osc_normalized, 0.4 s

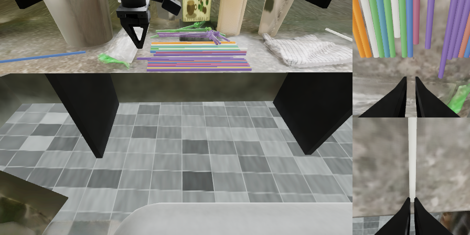R 464 -526 15, 4 -24 -97, 20 -95 24, 4. L 537 157 28, 0 1 -100, -100 -3 0, 10. Base. Camera 63 59 225, 70 0 -72, 0 -100 0

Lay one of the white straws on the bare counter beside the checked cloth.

[0.000, 0.003, -0.002, 0.000, 0.000, 0.000, 0.74, 0.008, -0.079, -0.050, -0.007, -0.019, -0.025, 0.74, 0.000, 0.000, 0.000]
